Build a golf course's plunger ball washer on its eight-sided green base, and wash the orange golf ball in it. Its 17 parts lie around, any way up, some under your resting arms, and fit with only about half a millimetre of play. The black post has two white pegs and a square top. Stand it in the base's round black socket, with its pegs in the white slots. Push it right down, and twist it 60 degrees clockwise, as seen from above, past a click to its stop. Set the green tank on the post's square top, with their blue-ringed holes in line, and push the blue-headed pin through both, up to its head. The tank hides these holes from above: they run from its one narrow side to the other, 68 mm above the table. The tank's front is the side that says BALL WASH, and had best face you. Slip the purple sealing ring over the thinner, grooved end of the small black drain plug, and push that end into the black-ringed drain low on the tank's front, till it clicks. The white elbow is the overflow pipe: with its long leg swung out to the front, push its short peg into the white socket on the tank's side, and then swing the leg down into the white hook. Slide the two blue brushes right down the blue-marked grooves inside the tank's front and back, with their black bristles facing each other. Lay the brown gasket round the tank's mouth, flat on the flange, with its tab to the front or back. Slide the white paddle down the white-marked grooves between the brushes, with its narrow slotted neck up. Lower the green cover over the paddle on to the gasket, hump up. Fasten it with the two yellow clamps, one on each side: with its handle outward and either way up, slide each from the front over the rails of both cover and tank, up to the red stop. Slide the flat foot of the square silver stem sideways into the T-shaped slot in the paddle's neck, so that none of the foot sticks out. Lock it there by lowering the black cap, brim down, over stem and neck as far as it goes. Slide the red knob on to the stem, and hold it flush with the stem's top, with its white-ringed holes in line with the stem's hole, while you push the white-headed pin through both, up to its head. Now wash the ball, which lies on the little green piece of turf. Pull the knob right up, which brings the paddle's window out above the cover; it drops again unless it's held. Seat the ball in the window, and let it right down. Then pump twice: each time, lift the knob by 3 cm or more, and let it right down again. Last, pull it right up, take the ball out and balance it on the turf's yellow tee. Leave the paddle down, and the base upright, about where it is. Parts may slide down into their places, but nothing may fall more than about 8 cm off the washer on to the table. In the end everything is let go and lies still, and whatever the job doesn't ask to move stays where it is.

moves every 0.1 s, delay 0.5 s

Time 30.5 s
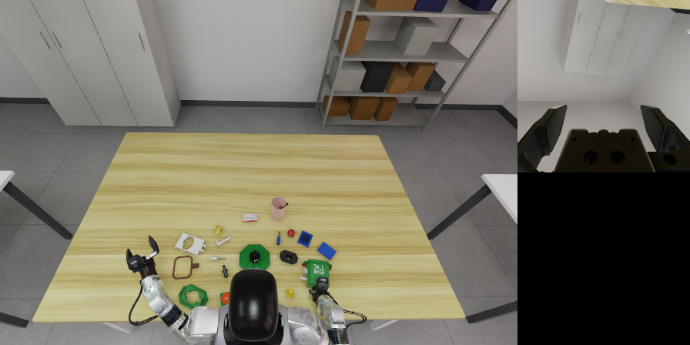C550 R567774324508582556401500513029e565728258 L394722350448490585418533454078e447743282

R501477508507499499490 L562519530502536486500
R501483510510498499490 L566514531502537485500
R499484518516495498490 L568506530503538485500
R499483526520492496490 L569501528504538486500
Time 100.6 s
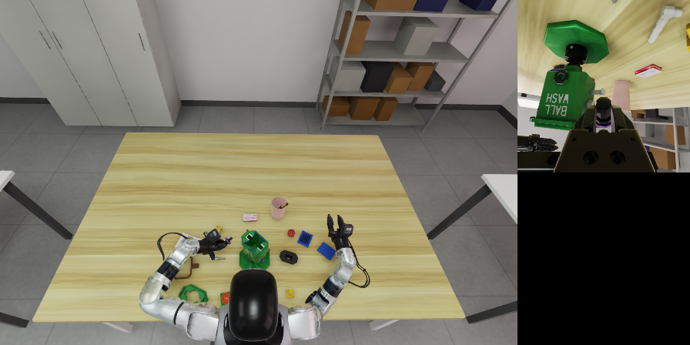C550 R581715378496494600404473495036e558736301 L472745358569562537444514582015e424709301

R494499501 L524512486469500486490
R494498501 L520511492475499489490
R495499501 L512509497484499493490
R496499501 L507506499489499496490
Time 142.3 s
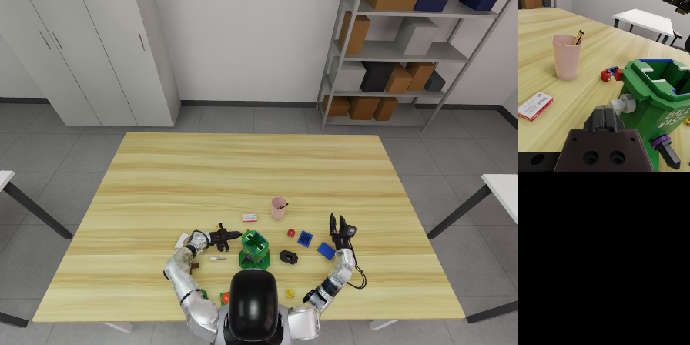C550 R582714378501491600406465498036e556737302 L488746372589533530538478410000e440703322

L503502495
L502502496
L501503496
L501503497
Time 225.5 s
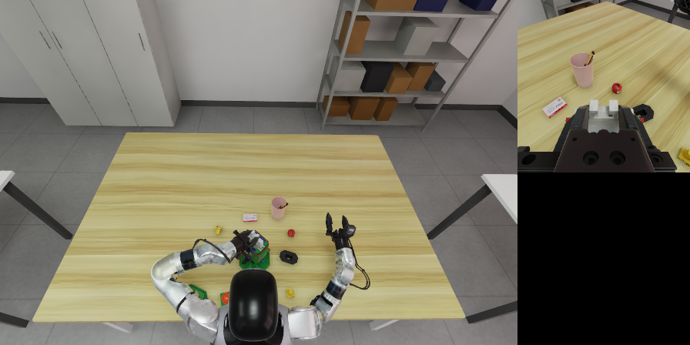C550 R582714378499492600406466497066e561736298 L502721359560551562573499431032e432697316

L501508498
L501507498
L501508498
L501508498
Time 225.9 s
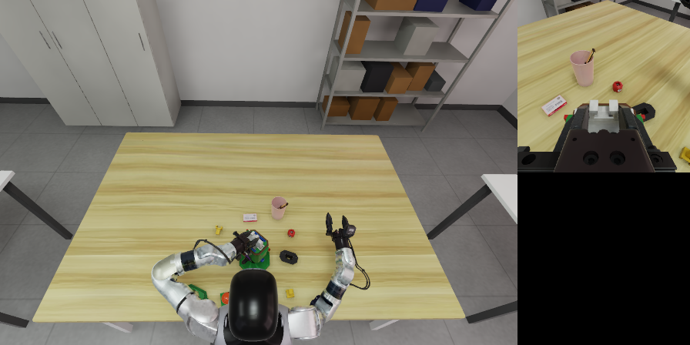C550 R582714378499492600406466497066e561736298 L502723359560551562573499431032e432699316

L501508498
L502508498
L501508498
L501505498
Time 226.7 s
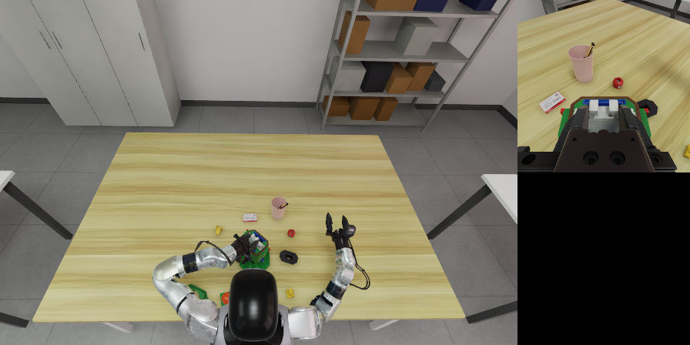C550 R582714378499492600406466497066e561736298 L502728359560551562573499431032e432702315

L501504497
L500504498
L500504498
L500503498
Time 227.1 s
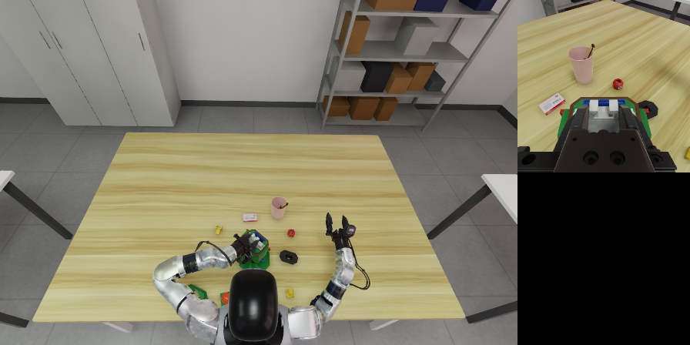C550 R582714378499492600406466497066e561736298 L502728360560550563573499431032e432702315

L500503498499500501514
L500503498499500501507
L500503498499500501506
L501498499
L501498500
L501498500
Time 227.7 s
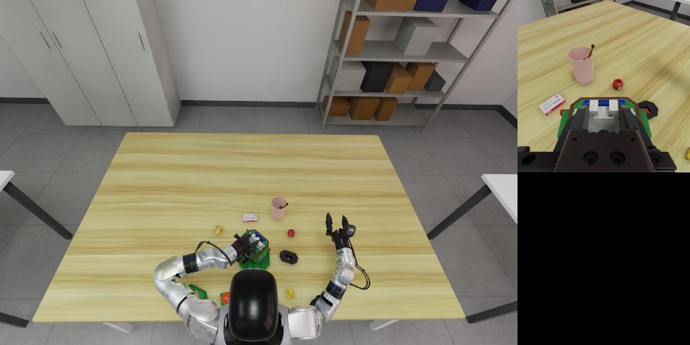C550 R582714378499492600406466497066e561736298 L503728359560550563573499431032e432703315

hold
hold
hold
hold
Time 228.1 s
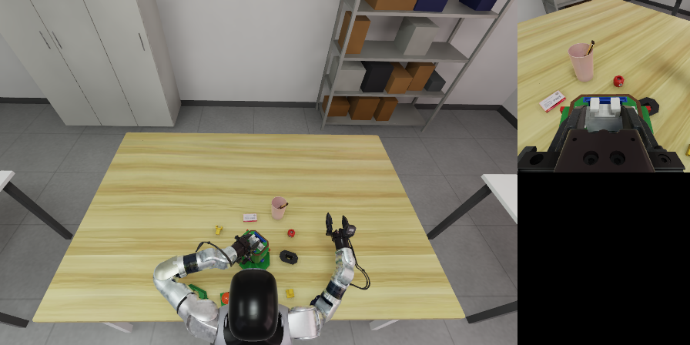C550 R582714378499492600406466497066e561736298 L502729359559551562573500431039e432703315

L499497499
L496496497
L492494492
L490492490
L489488486498498500500
L488485484496494499500
L485488481490489499530
L483493480484484500530
L477502478477481500518
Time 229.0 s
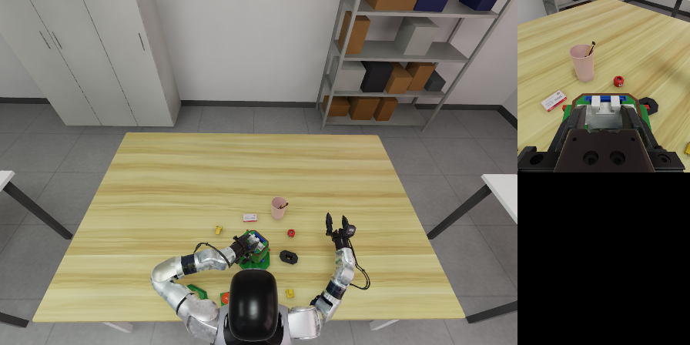C550 R582714378499492600406466497066e561736298 L501728358559551563573500432039e431701314

L471510477473479500500
L466518478469477498500
L467521480468476496500
L466524483467475493500
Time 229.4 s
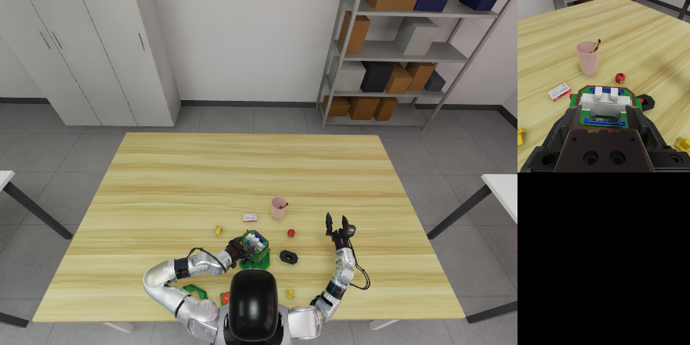C550 R582714378499492600406466497066e561736298 L496723352553555565579495439058e428697309

L466526486468474491500
L465528489469472490500
L466529490470472490500
L463532491472470490500
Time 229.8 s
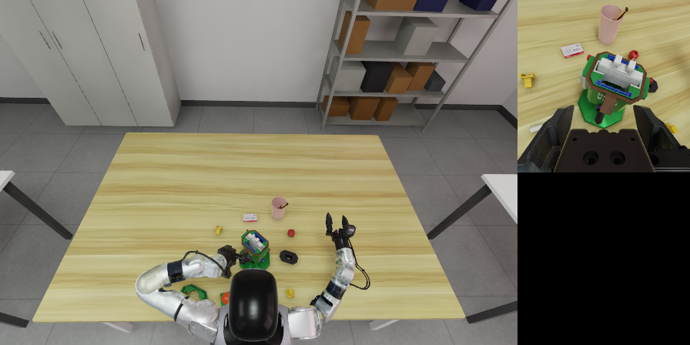C550 R582714378499492600406466497066e561736298 L486726345539573556591480464068e425692304

L460534491474469491500
L456537489475467493500
L454539487476467494500
L452542481476467497500
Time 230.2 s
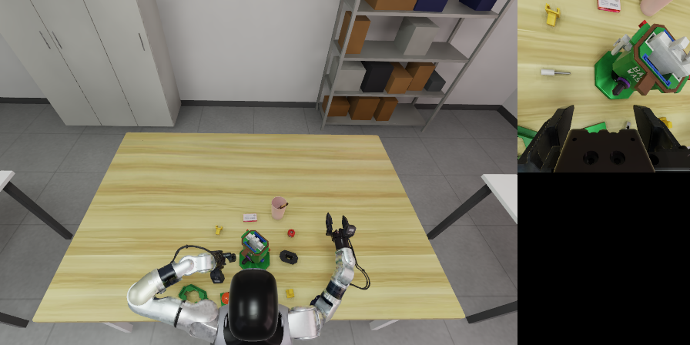C550 R582714378499492600406466497066e561736298 L474734340531587538594465504068e423690297

L451543476477468499500
L456542468477471501500
L459541463477474501500
L471532466481481501500
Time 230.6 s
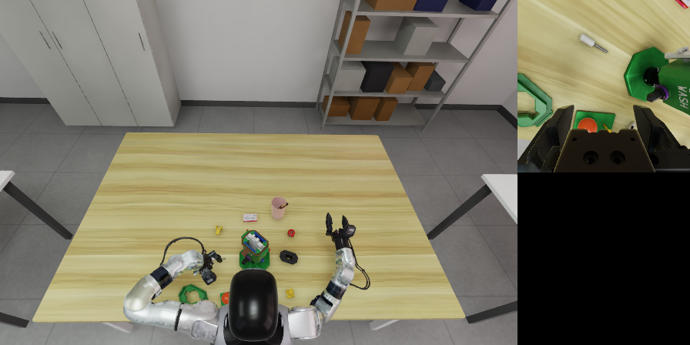C550 R582714378499492600406466497066e561736298 L460746337529593521580464548068e422690292

L480524471485486500500
L489515479489492500500
L493512483491494499500
L496507488494497500500
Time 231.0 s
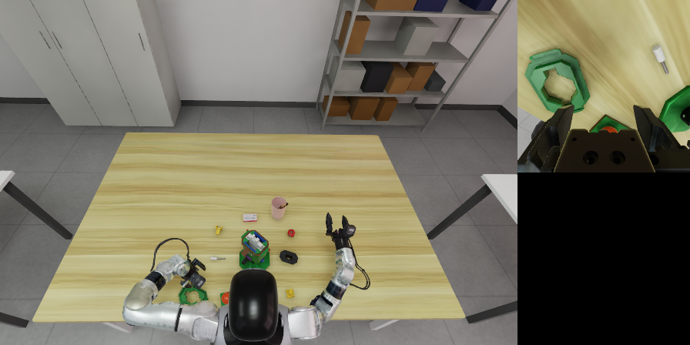C550 R582714378499492600406466497066e561736298 L444761329525597505556482581068e421691291

L496504491496498500500
L497502494
L498502494
L498502494
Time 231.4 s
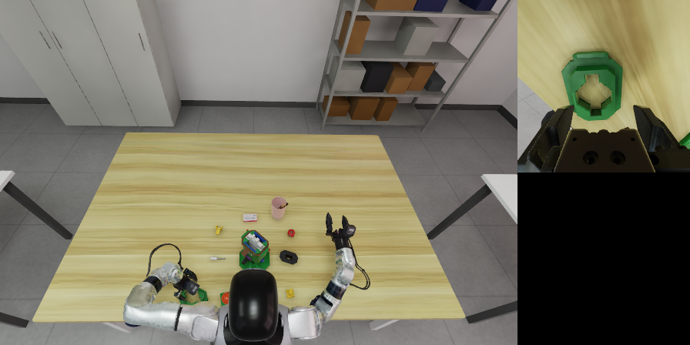C550 R582714378499492600406466497066e561736298 L438768321525597493543495590068e421694291

L498502494
L498501495
L498501497
L499500498
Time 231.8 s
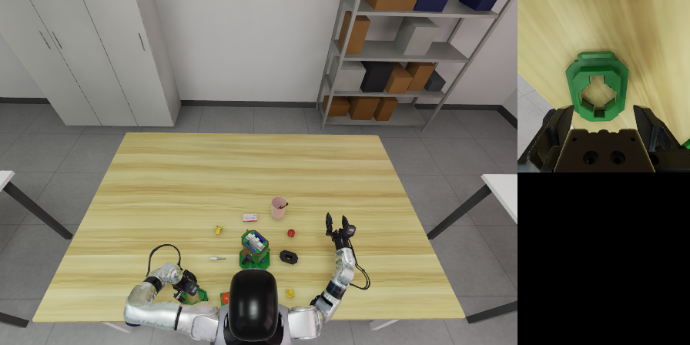C550 R582714378499492600406466497066e561736298 L438769320526596491542497591068e421694291

hold
hold
hold
hold
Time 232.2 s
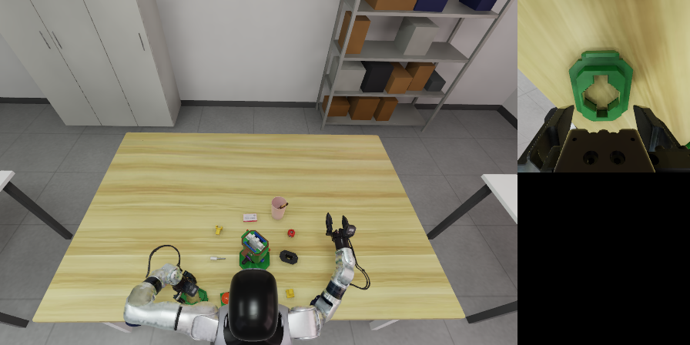C550 R582714378499492600406466497066e561736298 L438770319526596490542498591068e421694291

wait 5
L501506500
L502511499
L503513498
L502511499501500501500
L502510499
L502507500
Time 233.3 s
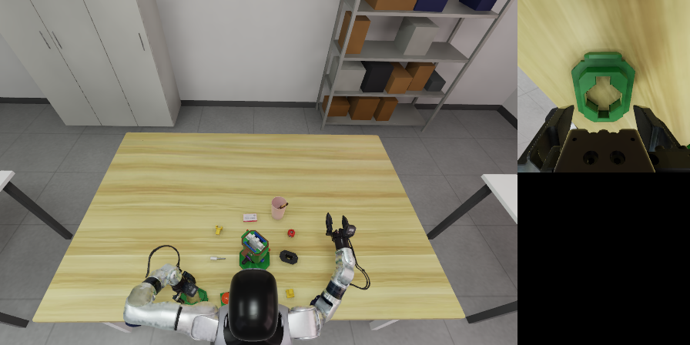C550 R582714378499492600406466497066e561736298 L437770318525596490541499591068e421694291

L502506500
L502506500
L502507499
L502508499
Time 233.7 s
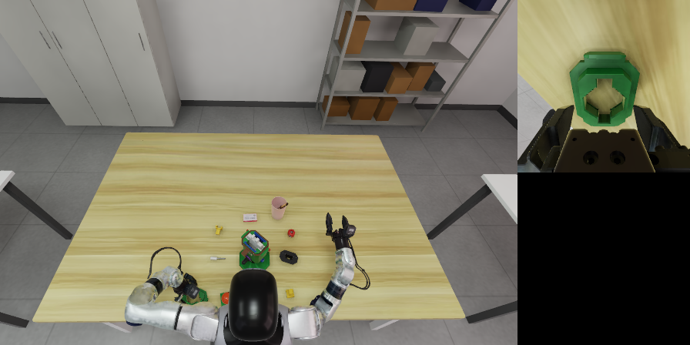C550 R582714378499492600406466497066e561736298 L438773317526596490540499592068e421696292

L501505500500501500460
L501503500500501500460
L500501500500501500460
L500501500500501500460
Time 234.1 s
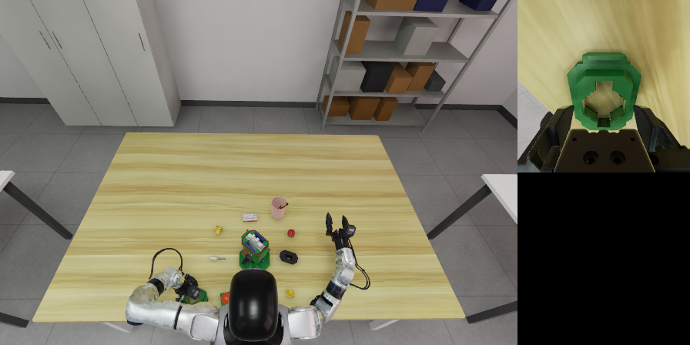C550 R582714378499492600406466497066e561736298 L439775317526596490540499592068e421697292

L500501500500501500460
hold
hold
hold
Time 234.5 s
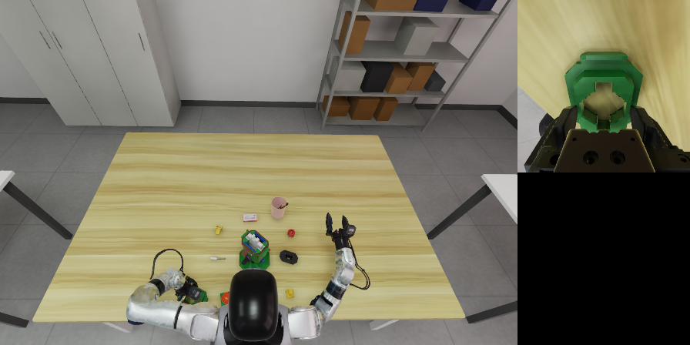C550 R582714378499492600406466497066e561736298 L439777317526596490540499592058e421698293

hold
hold
hold
hold
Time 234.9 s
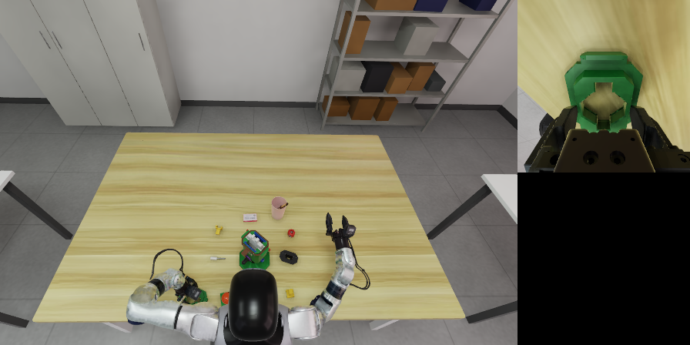C550 R582714378499492600406466497066e561736298 L439777317526596490540499592058e421698293

hold
L501498500
L501495500
L501489500
L500483501
L502476506501499500490
L505473509502498498490
L511472522504495496490
L516473533505492495490
L524467544506489492490
L528461547505488489490
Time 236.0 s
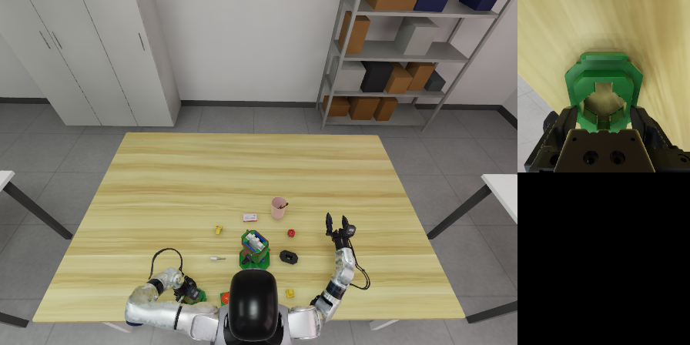C550 R582714378499492600406466497066e561736298 L438773317524596490540500591058e421696292

L531454545504489486490
L532451542503490484490
L533447536502492483490
L535444533502495481490
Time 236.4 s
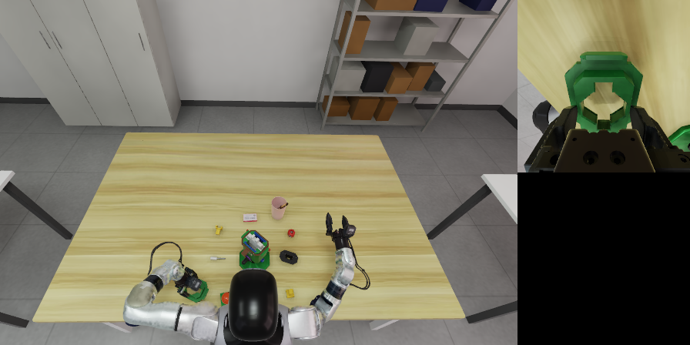C550 R582714378499492600406466497066e561736298 L442764324528596495535495594058e421693291

L535441529503498480490
L535440528503501480490
L536439526503504481490
L537439526504507481490
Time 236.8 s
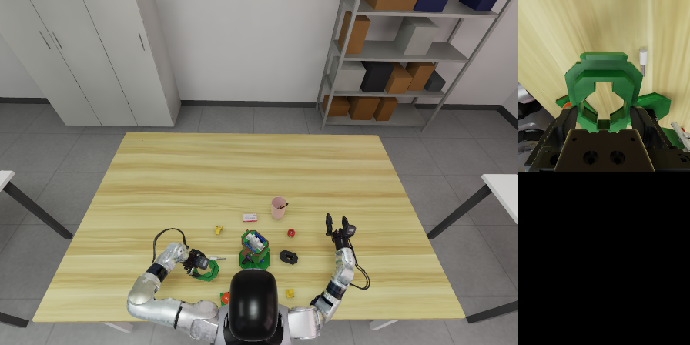C550 R582714378499492600406466497066e561736298 L452750339542591502522487597058e422693296

L540445526504511487490
L543451527505515492490
L545468522504517505490
L544486518504518515490
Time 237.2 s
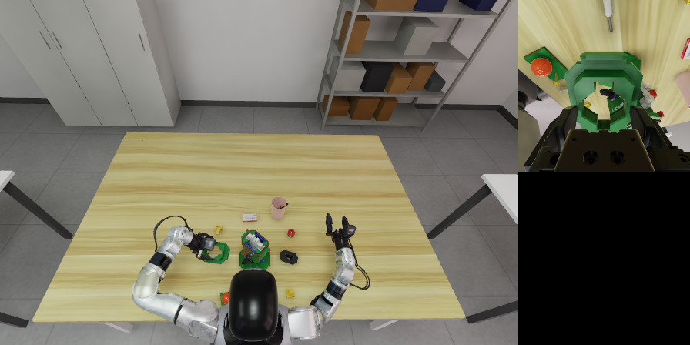C550 R582714378499492600406466497066e561736298 L464733348560580504518482597058e425693303

L540503509503518525490
L539512502503519530490
L528518496501514529490
L520514496503511524490
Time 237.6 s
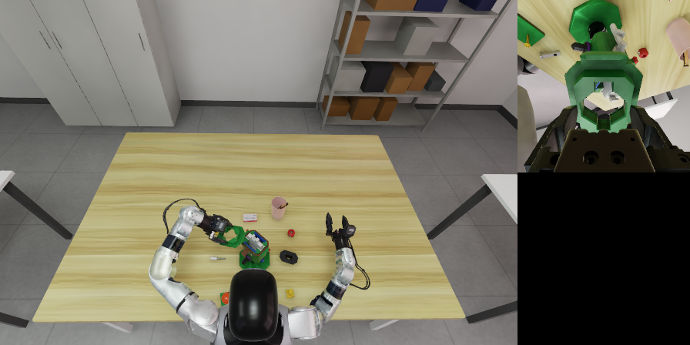C550 R582714378499492600406466497066e561736298 L480716357570571495530477592058e435692316

L510509498502506516490
L509503499503505511490
L504497502503501505490
L503495502
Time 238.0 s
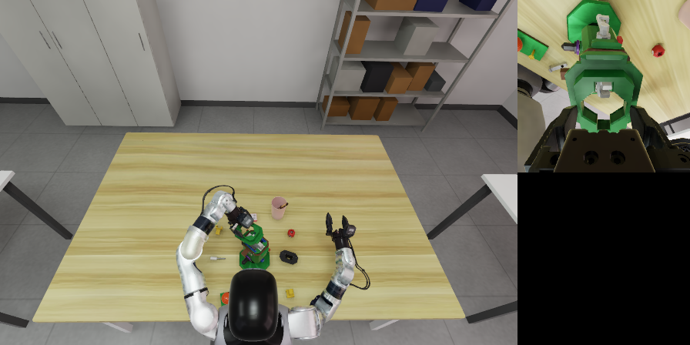C550 R582714378499492600406466497066e561736298 L496717359543589483558487580058e455682326

L502492502
L503492502
L503492502
L502495502
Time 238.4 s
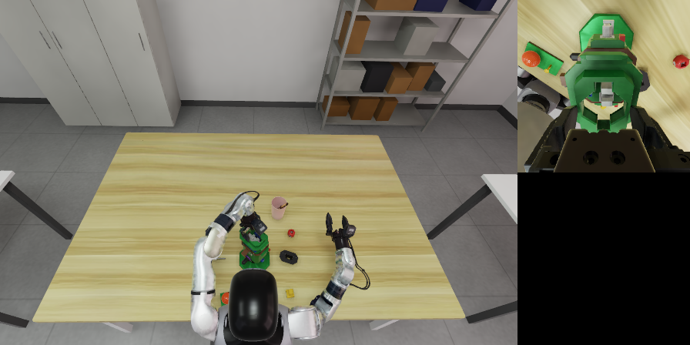C550 R582714378499492600406466497066e561736298 L500722357522596480567500574058e468678327

L501497501
hold
hold
hold
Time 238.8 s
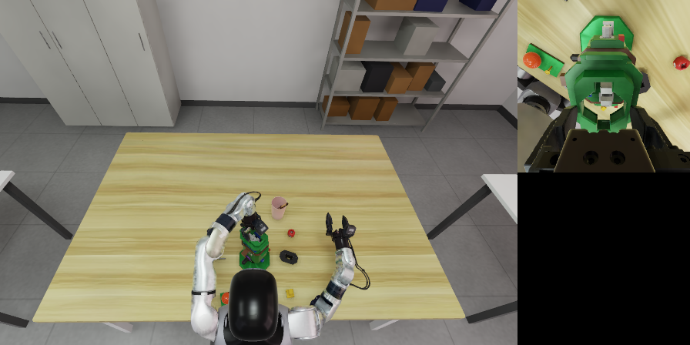C550 R582714378499492600406466497066e561736298 L500722358521596481567500574058e469678327

hold
hold
hold
hold
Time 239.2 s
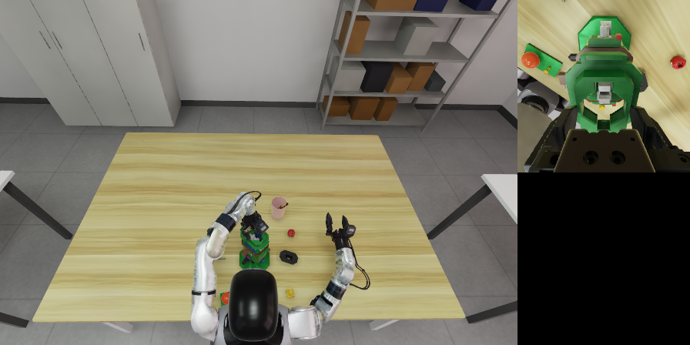C550 R582714378499492600406466497066e561736298 L501721358521596482567499574058e469677326

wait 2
L500503499
L501506499
L500506499
L499507500
L498508500
L498508500
L498509500499499501490
L498511500
L498510500
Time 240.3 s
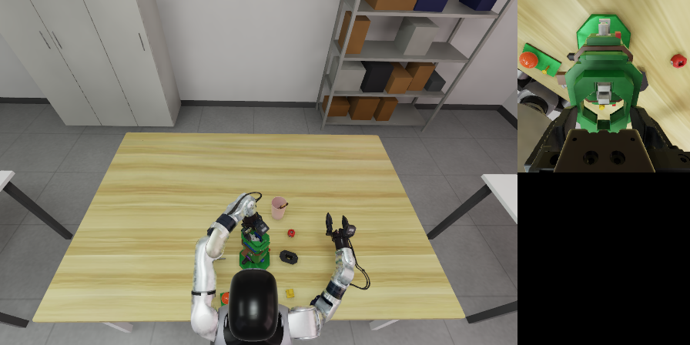C550 R582714378499492600406466497066e561736298 L502722358522596482567498574058e469677326

L498509500
L498509500
L497508501e503499500
L497505500e503498499
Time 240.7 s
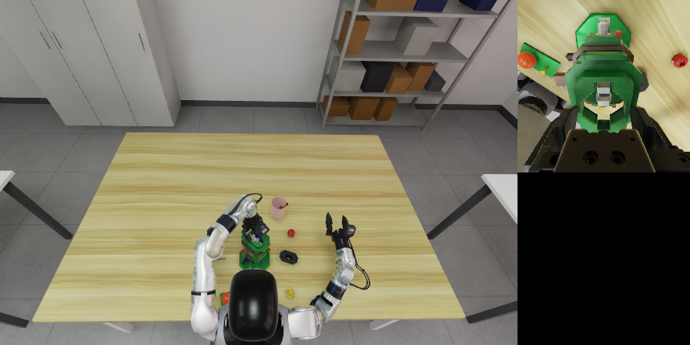C550 R582714378499492600406466497066e561736298 L502724357522596482567498574058e469677327

L499504500
L499505501
L500506500
L500508500
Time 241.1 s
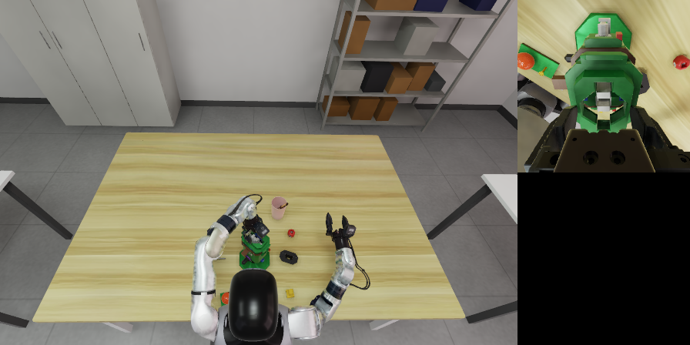C550 R582714378499492600406466497066e561736298 L502726357522596482567499574058e468678327

L499510499
L499511500
L499509500
L498509500
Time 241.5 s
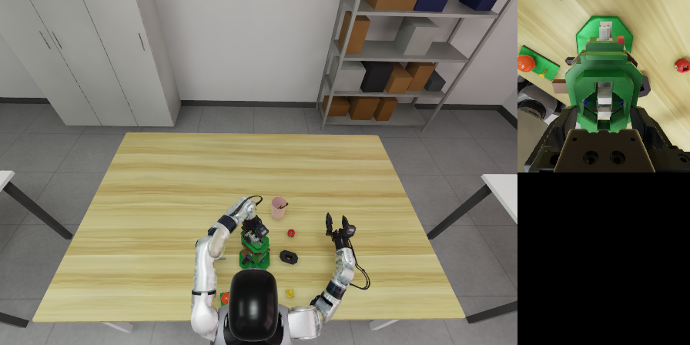C550 R582714378499492600406466497066e561736298 L501727358521596482567499574058e469678327

L499509500
L499508500
L499509500
L499509500
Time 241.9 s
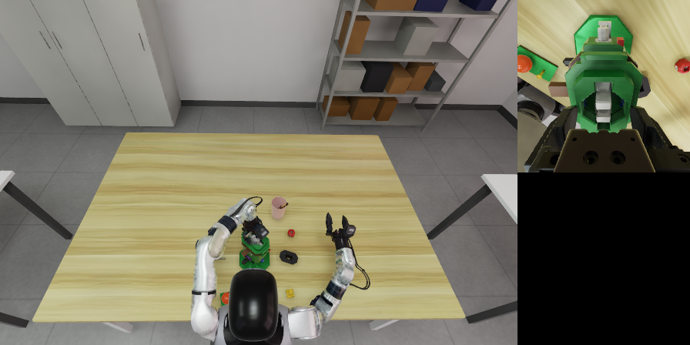C550 R582714378499492600406466497066e561736298 L502729357522596482567499574058e469678327

L499508500
L499505499
L499504499
L499504499
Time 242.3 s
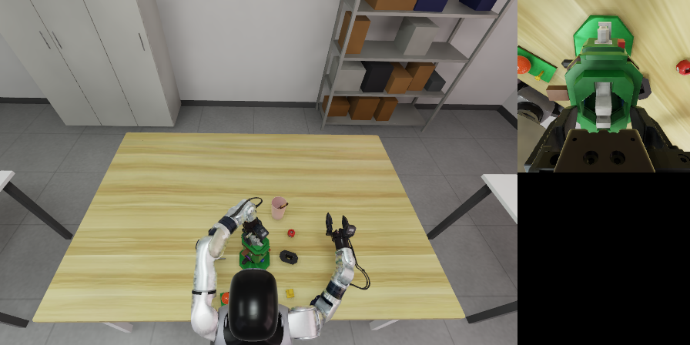C550 R582714378499492600406466497066e561736298 L502731358522596482567499575058e469679327

L499503500
L499503500
L499502500
L499502500
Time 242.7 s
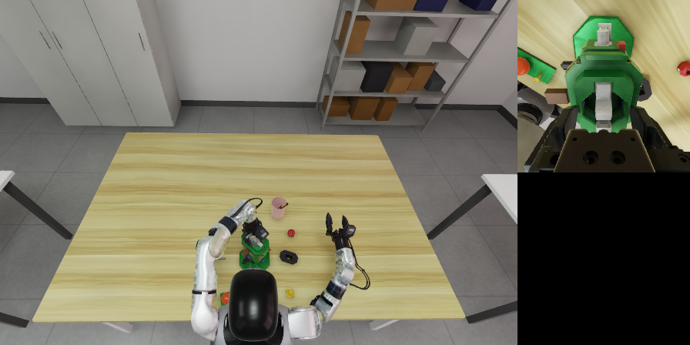C550 R582714378499492600406466497066e561736298 L502733358522596482567499575058e469680328

L500502499
hold
L500502499499499499514
L500502499499499499506
L500502499499500500505
hold
L499498501
hold
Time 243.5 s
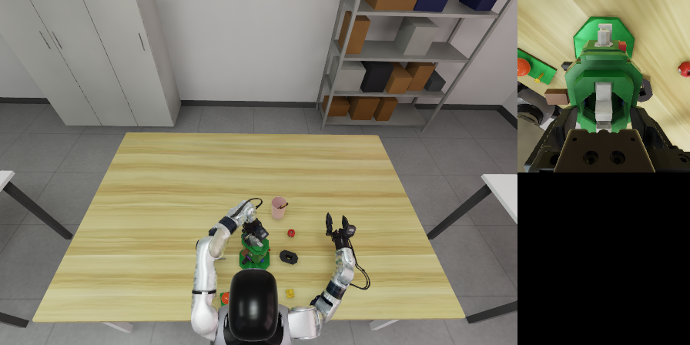C550 R582714378499492600406466497066e561736298 L501733358522596482567499574058e469680328

hold
hold
hold
hold
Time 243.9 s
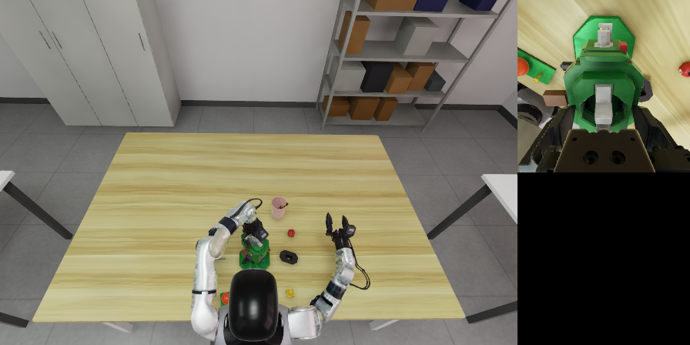C550 R582714378499492600406466497066e561736298 L502734358522596482566499575064e469680328

hold
R500500495498500496460 L500497501
R501501490497500492460 L499494501
R500502484495499486473 L498488502
R498501481494498482492 L497483503
R493501476491495474500 L496475507502496496500
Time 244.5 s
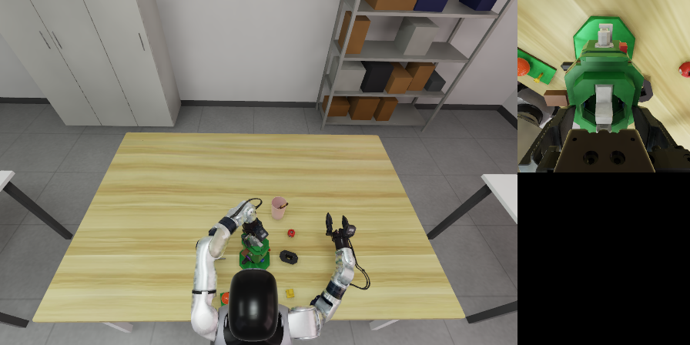C550 R582714378499492600406466497066e561736297 L501734358522596482567499575064e469680328

R487500473489493468500 L495470509502492493500
R480500475488490464500 L492462513503484485500
R475499479489488464500 L491457516503478479500
R471500484491485465500 L489455516502474473500
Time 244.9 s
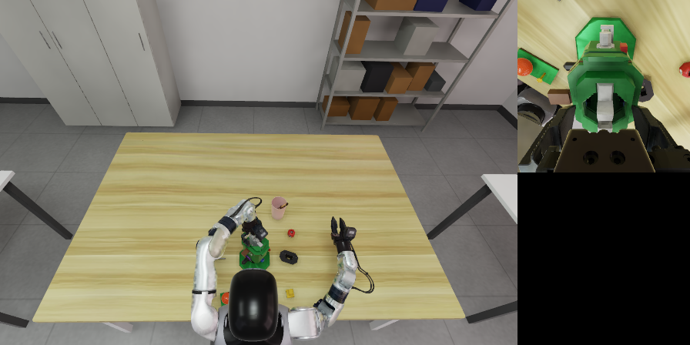C550 R583715374498497600403476498026e564735293 L501732358521596481567500574064e469680328

R469501486492483465500 L491458514500475471500
R467500490494481466500 L492464511497476468500
R465500492495480466500 L494470509495478467500
R465500495497479467500 L498483506490480466500
